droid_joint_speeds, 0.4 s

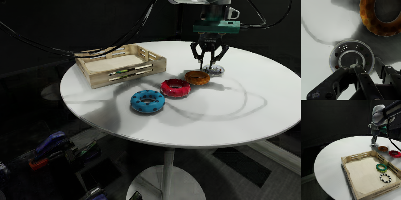R joints 3 50 -2 -70 0 119 -28, 757 28 20, 0 0 -100, -50 86 0, 29. Camera 166 -323 274, 55 65 -53, 75 -66 -2

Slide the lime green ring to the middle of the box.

[0.00, -0.01, 0.00, -0.01, 0.00, 0.00, 0.01, 0.58]
